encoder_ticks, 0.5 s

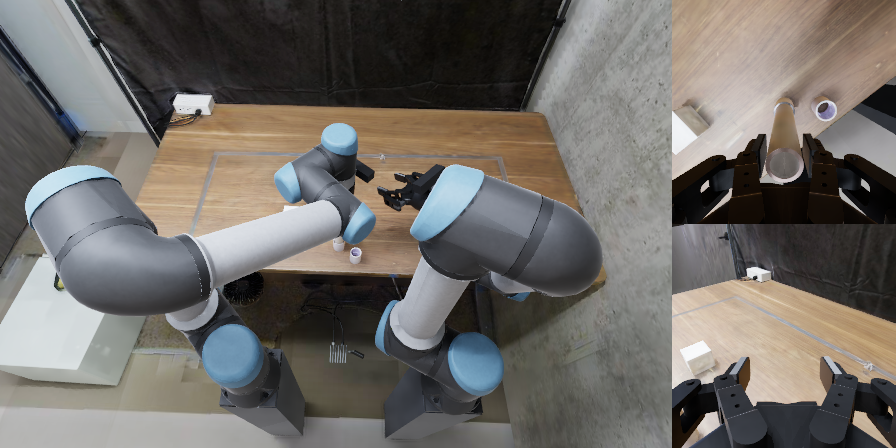R joints -208 -84 150 -192 -28 -50, 475 -100 202, 65 66 -38, 71 -71 0, 62. L joints -227 -95 121 -116 -90 -6, 382 41 171, 0 1 -100, -65 -76 0, 33. Camera -195 29 1016, 55 2 -84, 3 -100 0
-313,1089,3755,-140,1729,1479,62,-535,967,3427,727,1026,1979,33

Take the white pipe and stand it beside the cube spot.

-313,1089,3755,-139,1729,1479,62,-535,956,3405,758,1026,1979,0
